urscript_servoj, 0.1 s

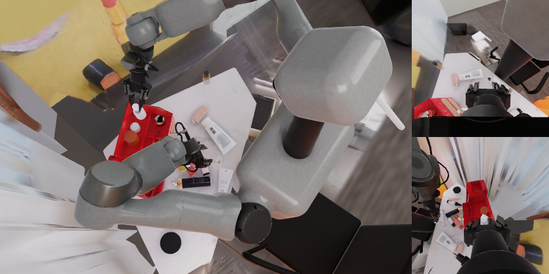R joints 50 72 -95 76 70 -17 -55, 506 93 314, -12 49 -86, 97 25 0, 29. L joints 117 65 -51 -128 -56 0 17, 215 58 191, -23 -43 -87, -88 48 0, 51. Camera 59 294 1422, 16 -22 -96, -81 -59 0
servoj([0.8723, 1.2504, -1.6500, 1.3204, 1.2132, -0.2999, -0.9641]) # right
rq_move(173) # right
servoj([2.0384, 1.1286, -0.8968, -2.2303, -0.9715, 0.0028, 0.2886]) # left
rq_move(111) # left

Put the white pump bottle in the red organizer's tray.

servoj([0.8473, 1.2620, -1.6584, 1.2935, 1.2020, -0.2806, -0.9664]) # right
rq_move(255) # right
servoj([2.0591, 1.1291, -0.8942, -2.2380, -0.9570, 0.0039, 0.2715]) # left
